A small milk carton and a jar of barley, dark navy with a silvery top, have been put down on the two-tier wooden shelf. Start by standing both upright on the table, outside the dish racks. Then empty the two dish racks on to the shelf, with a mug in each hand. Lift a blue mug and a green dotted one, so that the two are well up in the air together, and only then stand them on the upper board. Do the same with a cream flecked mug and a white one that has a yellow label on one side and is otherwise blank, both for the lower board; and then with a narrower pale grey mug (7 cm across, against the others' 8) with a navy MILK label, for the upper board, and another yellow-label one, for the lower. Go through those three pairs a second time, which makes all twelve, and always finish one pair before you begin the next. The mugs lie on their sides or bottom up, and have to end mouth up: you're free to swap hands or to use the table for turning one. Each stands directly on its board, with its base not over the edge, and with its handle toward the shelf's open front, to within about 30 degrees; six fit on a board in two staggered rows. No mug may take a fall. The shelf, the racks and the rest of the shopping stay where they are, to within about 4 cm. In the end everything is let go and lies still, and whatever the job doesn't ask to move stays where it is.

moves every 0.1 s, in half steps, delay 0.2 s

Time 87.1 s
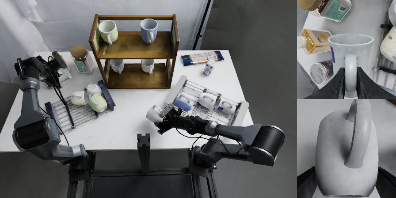C561 R513702334447572545568505573074 L385664372489585551555548432012

R516526499512550501490
R518522493512548499490
R519520489512548499490
R515524487514548499490
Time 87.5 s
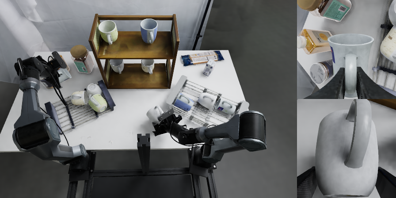C561 R513706334458566562585503553074 L385664372489585551555548432012

R513528485514546499490
R513534489512536499490
R512536493510524497490
R512532499506512496490
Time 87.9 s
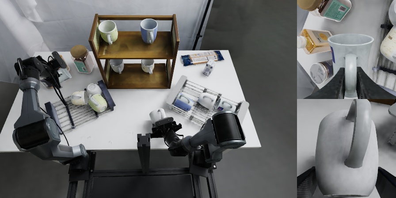C561 R514710331476562575595500530074 L385664372489585551555548432012

R510526503506506496490
R508520504504502496490
R504516504506500496490
R502512504504496496490
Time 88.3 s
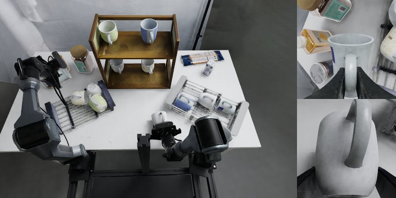C561 R516714330484561578598500521074 L385664372489585551555548432012

R504508502504496494490
R504508500502496494490
R506508502502496494490
R508508502502496494526
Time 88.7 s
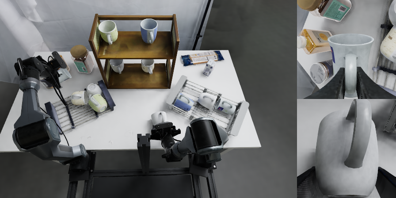C561 R515715331483560579598501520074 L385664372489585551555548432012

R508508500502496494526
R508508500502496492522
R508508498500498494500
R508508498
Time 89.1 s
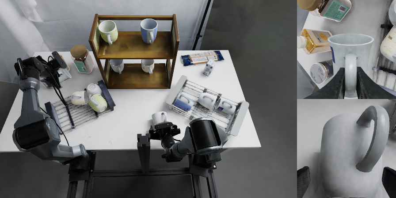C561 R515715331483559579598500521096 L385664372489585551555548432012

R508506498
R506504498
R507494484498496500500
R508482472498494502500
